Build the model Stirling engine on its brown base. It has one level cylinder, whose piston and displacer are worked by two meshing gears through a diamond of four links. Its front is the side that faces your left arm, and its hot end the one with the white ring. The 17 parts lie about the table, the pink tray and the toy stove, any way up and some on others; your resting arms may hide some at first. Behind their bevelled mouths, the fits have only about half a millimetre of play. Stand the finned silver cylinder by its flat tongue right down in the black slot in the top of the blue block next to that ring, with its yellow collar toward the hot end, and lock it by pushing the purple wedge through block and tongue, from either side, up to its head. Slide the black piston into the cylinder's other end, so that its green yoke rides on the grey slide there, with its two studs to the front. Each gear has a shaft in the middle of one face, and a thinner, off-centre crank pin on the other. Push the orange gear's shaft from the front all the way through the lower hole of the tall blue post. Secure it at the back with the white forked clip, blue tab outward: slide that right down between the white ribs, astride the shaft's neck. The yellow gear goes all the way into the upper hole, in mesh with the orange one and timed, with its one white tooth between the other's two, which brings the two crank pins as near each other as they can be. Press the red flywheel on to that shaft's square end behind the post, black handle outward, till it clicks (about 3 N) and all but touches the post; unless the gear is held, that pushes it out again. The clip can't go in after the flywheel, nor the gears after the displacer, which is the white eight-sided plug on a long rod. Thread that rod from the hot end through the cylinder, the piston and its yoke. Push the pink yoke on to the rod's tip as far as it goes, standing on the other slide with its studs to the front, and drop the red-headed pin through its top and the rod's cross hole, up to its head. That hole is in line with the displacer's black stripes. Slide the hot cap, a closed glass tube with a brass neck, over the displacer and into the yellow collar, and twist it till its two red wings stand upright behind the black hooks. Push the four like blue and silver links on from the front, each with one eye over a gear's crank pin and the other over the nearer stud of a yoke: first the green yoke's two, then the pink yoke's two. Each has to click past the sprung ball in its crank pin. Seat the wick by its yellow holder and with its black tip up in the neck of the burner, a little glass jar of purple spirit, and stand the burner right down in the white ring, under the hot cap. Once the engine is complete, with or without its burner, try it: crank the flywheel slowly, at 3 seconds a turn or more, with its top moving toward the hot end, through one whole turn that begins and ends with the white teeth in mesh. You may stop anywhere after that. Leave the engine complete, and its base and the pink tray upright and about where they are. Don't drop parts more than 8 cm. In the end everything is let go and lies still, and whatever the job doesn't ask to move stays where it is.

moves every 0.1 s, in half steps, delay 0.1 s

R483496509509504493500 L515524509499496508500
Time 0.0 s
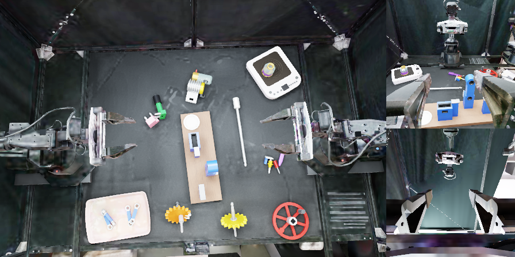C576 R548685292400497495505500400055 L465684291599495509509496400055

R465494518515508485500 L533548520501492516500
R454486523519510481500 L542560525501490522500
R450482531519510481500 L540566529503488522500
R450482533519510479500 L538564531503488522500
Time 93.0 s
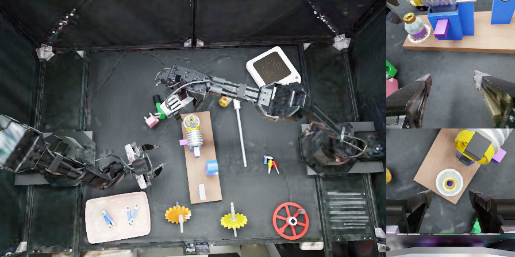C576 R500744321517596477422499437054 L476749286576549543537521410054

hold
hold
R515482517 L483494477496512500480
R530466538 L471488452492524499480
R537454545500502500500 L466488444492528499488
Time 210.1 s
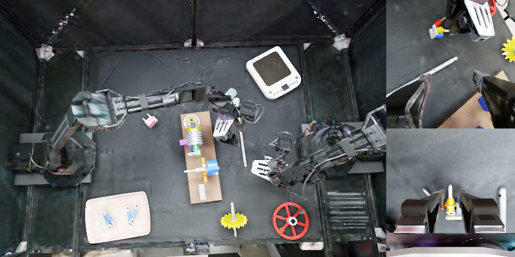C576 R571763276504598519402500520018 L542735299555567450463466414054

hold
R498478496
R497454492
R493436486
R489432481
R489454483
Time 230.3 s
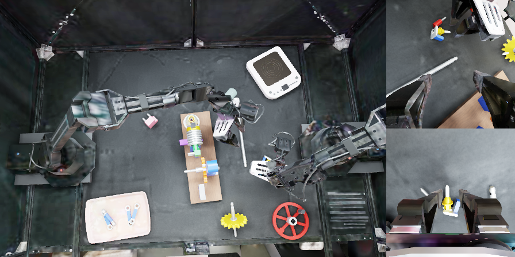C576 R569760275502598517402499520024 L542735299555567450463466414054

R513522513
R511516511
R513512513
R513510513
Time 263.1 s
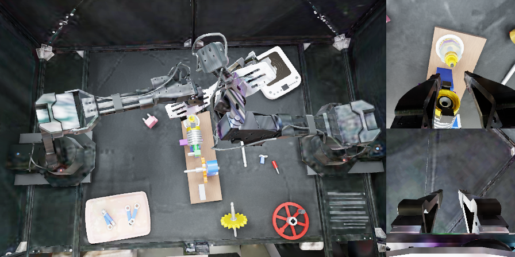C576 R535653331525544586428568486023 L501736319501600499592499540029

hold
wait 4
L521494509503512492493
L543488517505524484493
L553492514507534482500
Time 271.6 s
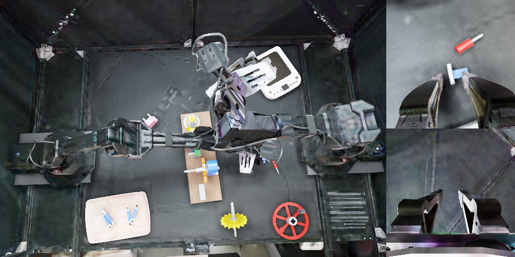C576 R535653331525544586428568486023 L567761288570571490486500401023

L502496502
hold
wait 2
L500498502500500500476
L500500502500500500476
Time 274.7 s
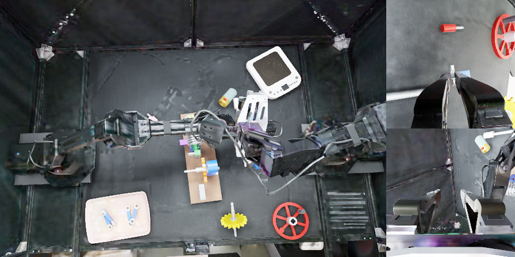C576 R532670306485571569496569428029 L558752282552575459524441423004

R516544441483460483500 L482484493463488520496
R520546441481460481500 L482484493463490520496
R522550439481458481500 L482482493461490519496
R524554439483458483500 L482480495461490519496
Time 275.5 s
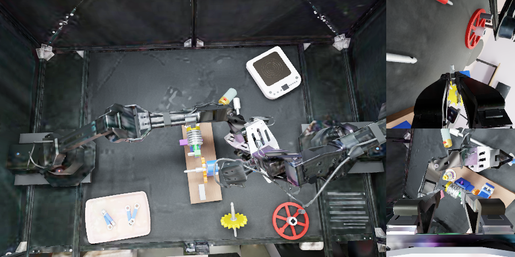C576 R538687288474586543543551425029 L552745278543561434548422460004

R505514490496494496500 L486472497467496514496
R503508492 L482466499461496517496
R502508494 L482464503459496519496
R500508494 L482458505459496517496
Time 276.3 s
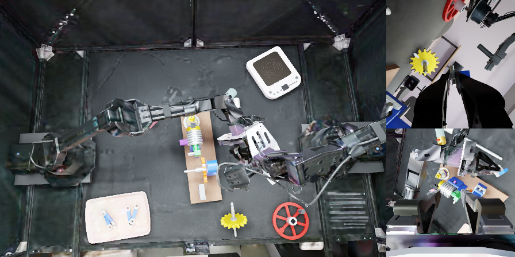C576 R539689287474588540547548426029 L547732276536535413566425497004

R500504500 L479444517457502515496
L476444523457504515496
L476440524457506513496
L474436528455508513496
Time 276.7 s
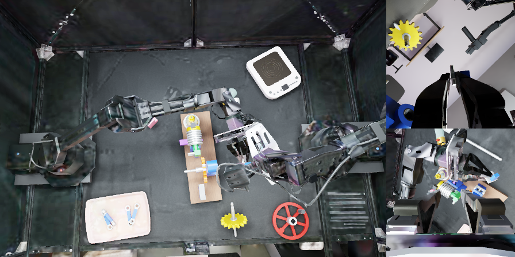C576 R539690287474588540548547426029 L543723278532516406574434514004

L472436532455508511496
L470440536457510509496
L473448538463508508496
L476458534470508506496
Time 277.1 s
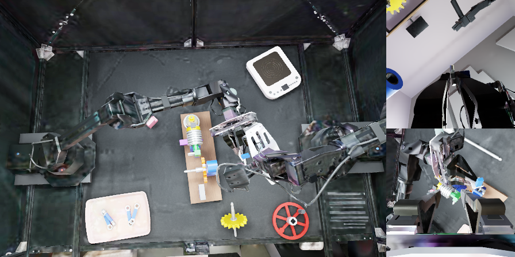C576 R539690287474588540548547426029 L539713283526495404580445525004

L480464529476506502496
L482472525480506501496
L486474523482504501496
L489480521486504501496
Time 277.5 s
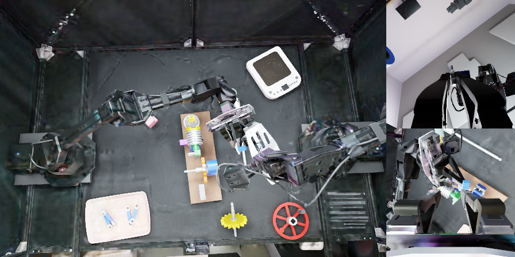C576 R539690287475588540548547426029 L536707286522483404582451528004

L489482519488502501496
L489484519488502499496
L489484519488502501496
L489484519488502501496
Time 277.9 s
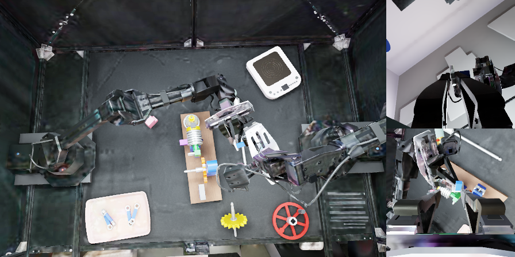C576 R539690287475588540548547426029 L534704288520478405583453529004

L491490515490502501496
L495496512492500499496
L497498510
L497500510
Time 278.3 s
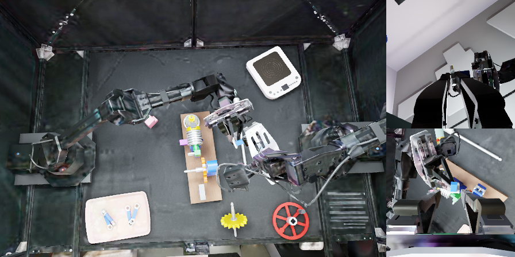C576 R539690287475588540548547426029 L533703289519475405584454529004

L497502510
L497502510
L497502508
L500502506
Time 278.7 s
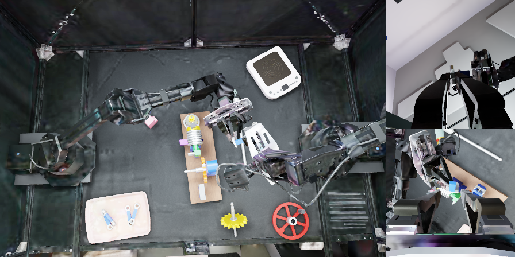C576 R539690287475588540548547426029 L533702290519474406584454530004

hold
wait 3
R504496500
R508494501
R508494501
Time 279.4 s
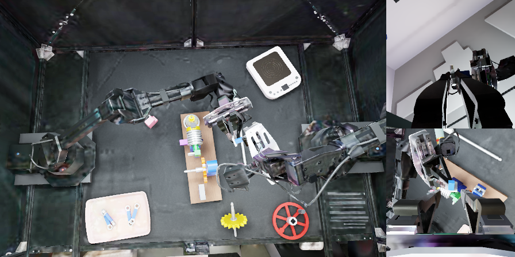C576 R539690287475588540548547426029 L533703291520473406584455531004

R506494500
R504496500
R502496498
R502496500
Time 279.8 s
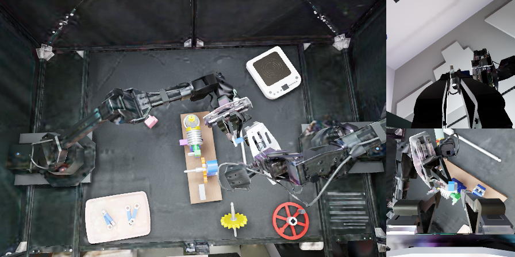C576 R540689287475588540548547426029 L533703291520473406584455531004

hold
hold
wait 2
R493516508
R491530513
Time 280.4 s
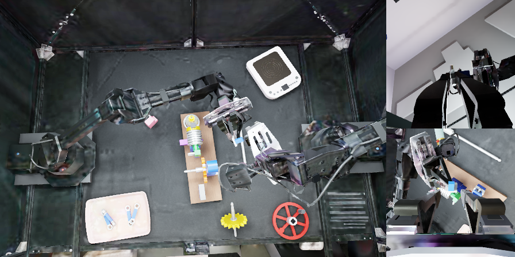C576 R540689287474588540548547426030 L533703291520473406584455531004

R491528513
R491526515
R491522513
R493522514
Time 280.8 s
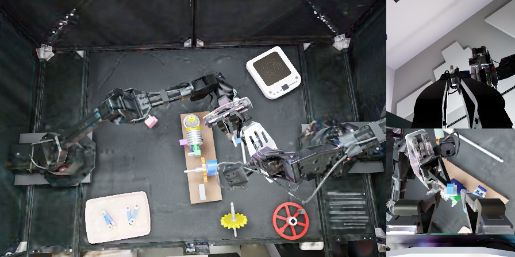C576 R539694288474588540548548427029 L533703291520473406584455531004

R493520512
R495518512
R495516510
R495516512
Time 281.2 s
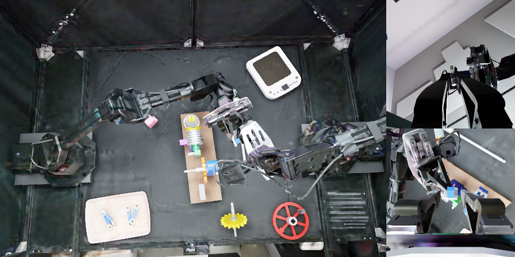C576 R538697290474588540548548427030 L533703291520473406584455531004

R493516510
R495510508
R498508506
R500506502
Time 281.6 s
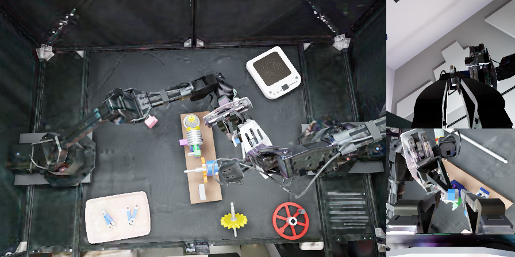C576 R537698291474588540548548427029 L533703291520473406584455531004

R500504502
R498504504
R498504502
R498504502
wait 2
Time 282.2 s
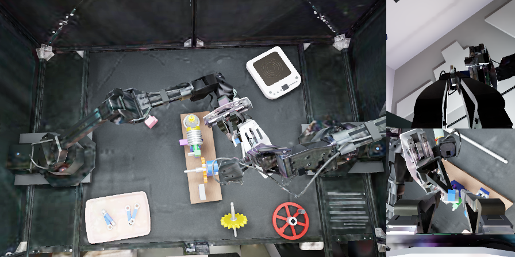C576 R537699291474588540548548426030 L533703291520473406584455531004

hold
hold
hold
R500500500500500500470
R500500502500500500470
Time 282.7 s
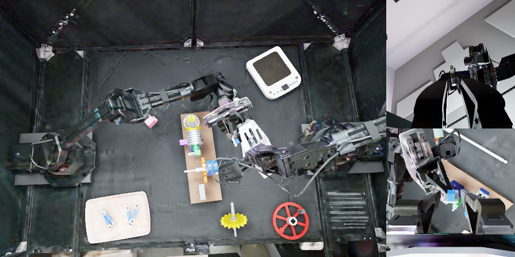C576 R537699291474588540548547426023 L533703291520473406584455531004

R500498500500500500484
R500498500500500500491
R500498502500500500491
R500498502500500500491
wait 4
L498500498502500500520
L500500496500500502520
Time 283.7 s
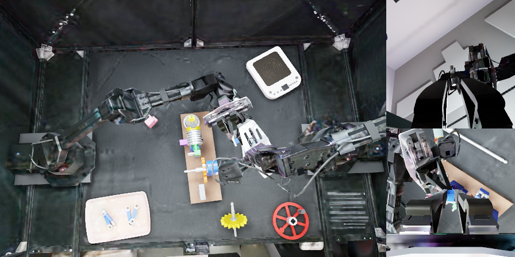C576 R537699291475588540548547426010 L533703291520473406584455531006

L500498498500502500514
L498496498
R498498496
R500500496
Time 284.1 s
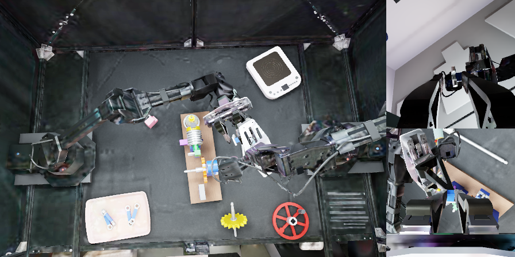C576 R537699292475588540548547426010 L533703291520473406584454531022

R500500496
L497504516
L494508530
L494512538
L496508534
L496506532
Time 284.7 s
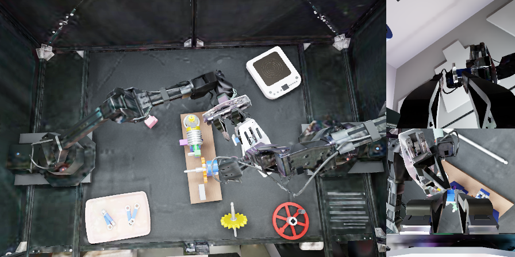C576 R537699292475588540548547426010 L532704294519473406584454530022

L496506526
L496506524
L496506526
L496506526
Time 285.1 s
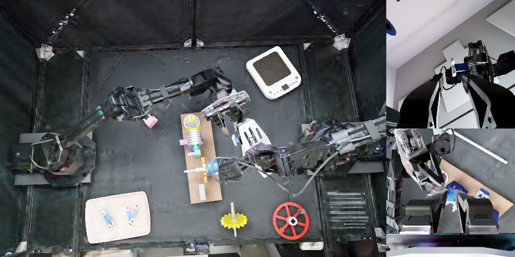C576 R537699292475588540548547426010 L531705297519473406584454530022

L496506526
L496506526
L499504518
L499502512
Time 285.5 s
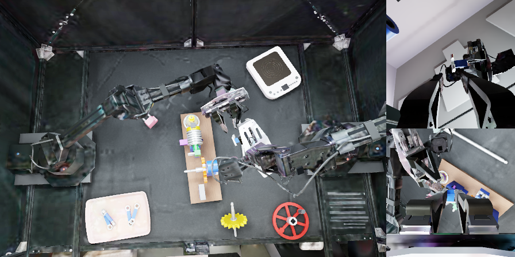C576 R537699292475588540548547426010 L531706300519473406584454530022

L499500508
L499500508
L499500508
L499502508
L497500508
L500500506
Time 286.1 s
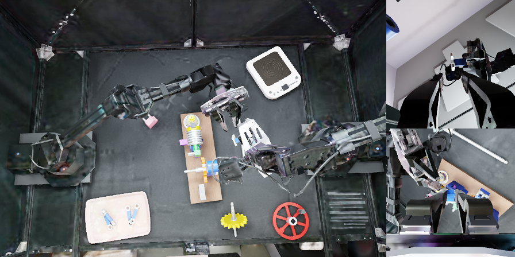C576 R537699292475588540548547426010 L531706301519473406584454530022

hold
hold
hold
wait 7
R493526486488502507491 L474492504506498506532
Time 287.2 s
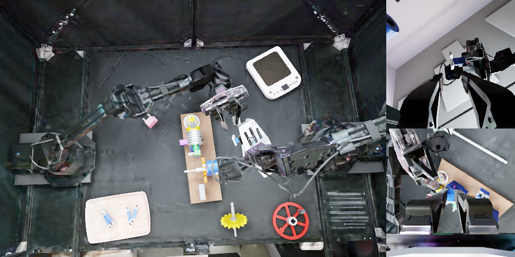C576 R537699292475588540548547426010 L531706301519473406584454530022

R486554473475504514491 L447484511511496513532
R488546475477504513491 L449474511512496507520
R487548477473508512491 L448472501517496511500
R488556471469510514491 L445484482525496522500
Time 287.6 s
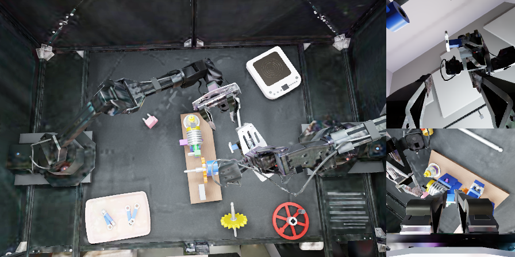C576 R535707287469591528544540420010 L524705303523480405587460530054

R486564469463514518491 L442488466530498526500
R486564467461514517491 L442496464532496528500
R486560469461516517491 L444508466532496528500
R486556471463520518491 L446514466532496528500
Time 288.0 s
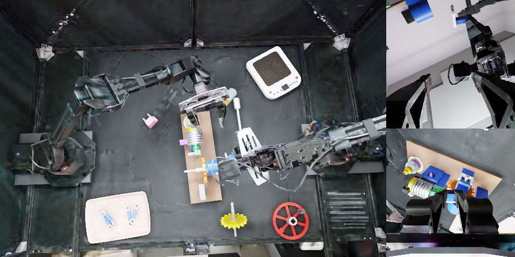C576 R533717281462592512536527411010 L516704298526499404592469525054

R486556475463522516491 L448522469532496528500
R483556477463522516491 L450526469534494528500
R481558485469520512491 L452530469534496526500
R477558490477518511491 L456534473534496526500
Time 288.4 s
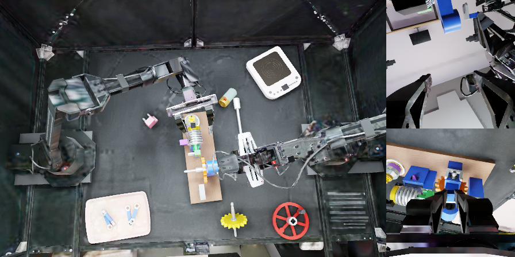C576 R531726276453588498523510403010 L508708294529522407595480524054

R484542495488512505491 L469526478523498518500
R492524499494506502491 L473526478525498516500
R498512502 L475532482529498518500
R498506502 L481524485523498514500
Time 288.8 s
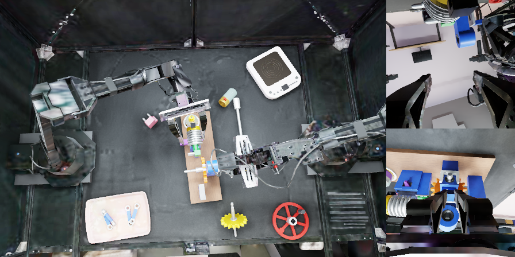C576 R529732275450586494518503402010 L503713292528540413596487525054

R498506504 L497518486515500511500
R498506504 L509516489511500509500
R500506504 L515514491510502507500
R498504502 L514512493510502505500
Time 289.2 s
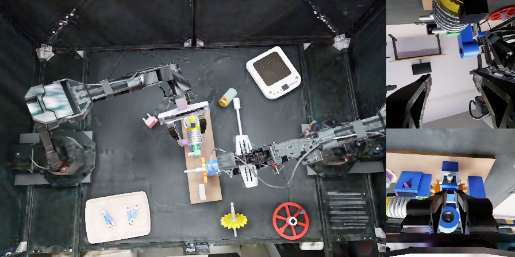C576 R529733275450586494518503402010 L503715291527550418596490526054

L515516491508502505500
L514518493508500505500
L514518493508500507500
L512516493506502506500
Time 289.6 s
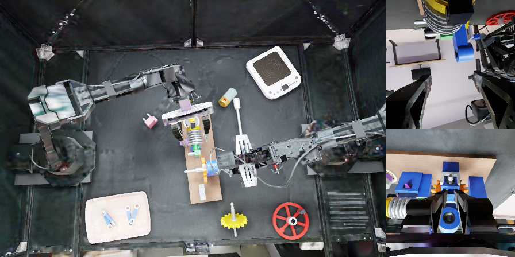C576 R528733276450586494517503401010 L506716291527554420596490526054

L507514492
L502512494
L498512494
L499510492
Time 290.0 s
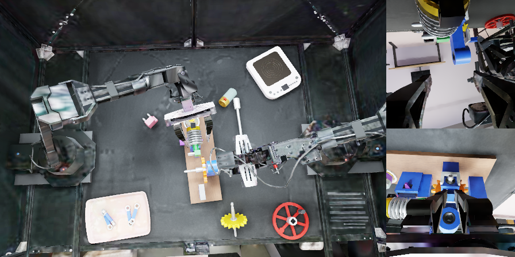C576 R528733276450586494517503401010 L507716291527555421596491526054

L499510492
L500510494
L499508492
L498506494
hold
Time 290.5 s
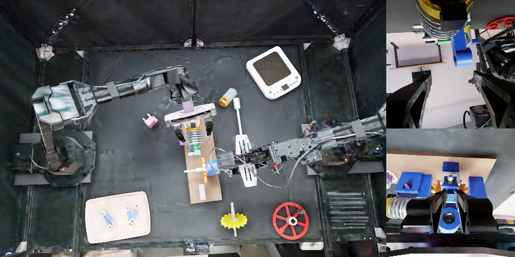C576 R528733276450586494517503401010 L507717290525556421596492525054

hold
hold
R500504500
R502512500
R504518500498502498491
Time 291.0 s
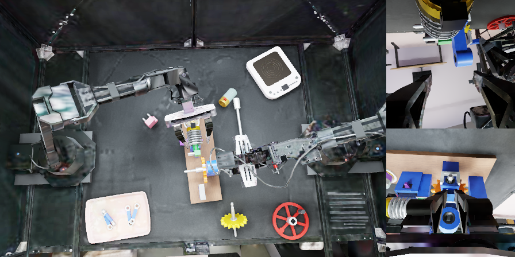C576 R528733275450586494517502401010 L507717290525556421596492525054

R504516500
R502510500
R502506502
R504506502
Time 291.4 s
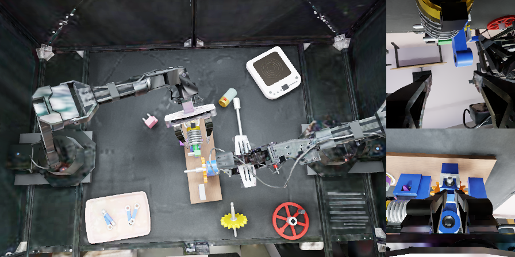C576 R528735275450586493516502401010 L507717290525556421596492525054

R504504502
R504504502
R502502502
R502502500
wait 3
